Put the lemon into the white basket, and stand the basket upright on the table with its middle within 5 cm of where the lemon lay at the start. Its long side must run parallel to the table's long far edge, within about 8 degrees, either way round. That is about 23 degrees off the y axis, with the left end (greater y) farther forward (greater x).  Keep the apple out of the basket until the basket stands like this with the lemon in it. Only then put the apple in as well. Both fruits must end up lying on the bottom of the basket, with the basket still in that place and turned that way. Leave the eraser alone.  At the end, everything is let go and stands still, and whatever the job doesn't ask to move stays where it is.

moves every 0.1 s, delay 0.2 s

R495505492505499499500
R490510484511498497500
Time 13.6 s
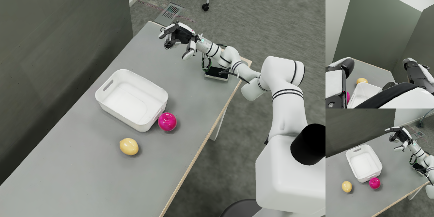C558 R514708453447489416424463553096e600735428

R482517470519495495500
R477521462524494494500
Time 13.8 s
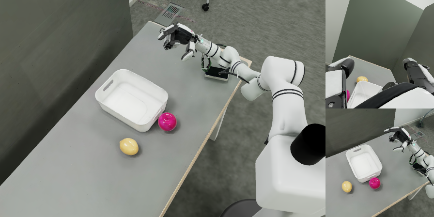C558 R512709451447493415423461551096e599735428

R475523457526493493500
R475523456527493493500
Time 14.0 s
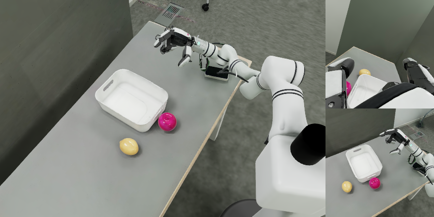C558 R508713445450508414420457543096e598734430

R474523457528493493500
R474523457528493493500
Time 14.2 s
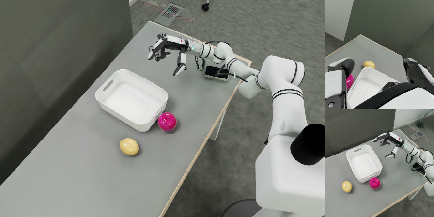C558 R503719436455527415416455530096e596734431

R474523456528493494500
R474523456528493494500
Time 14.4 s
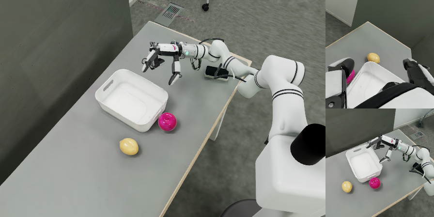C558 R498724428461546420412455517096e595733431

R473523456528494493500
R473522456529494494500
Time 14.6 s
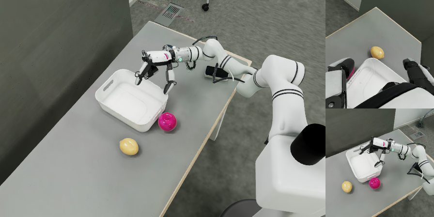C558 R493729419467563430410457504096e593732432

R474522456529493494500
R474522456528493494500
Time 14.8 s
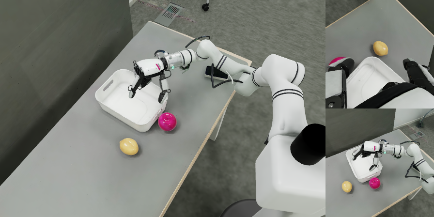C558 R487735410474577442407463493096e589731433

R475521459526493495500
R477519460524493496500
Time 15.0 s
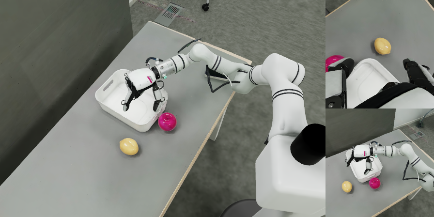C558 R482740402480589458406471482096e584729435

R479525463523494496500
R480532465522494496500
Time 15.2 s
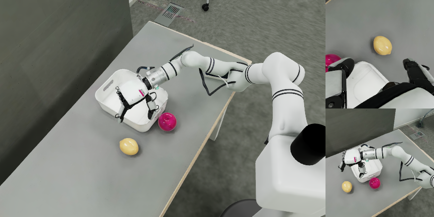C558 R477744394486595473406479474096e577726434

R489531478514496496500
R496525490506498498500
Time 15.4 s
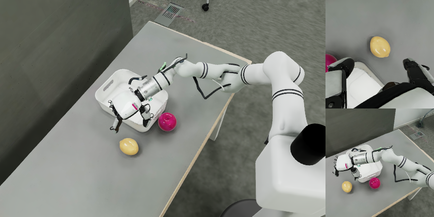C558 R472750387489599489407486467096e569725431

R498514499
R500505498
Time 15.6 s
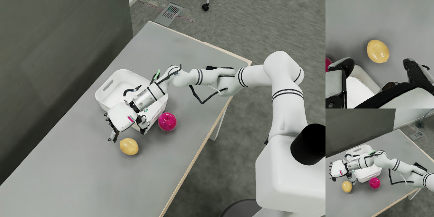C558 R471755383491600496407491464096e565724427

hold
hold
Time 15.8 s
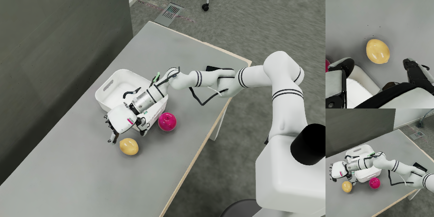C558 R470758383492600497407491464096e565725426

hold
R500511499
R499521499
R500535498
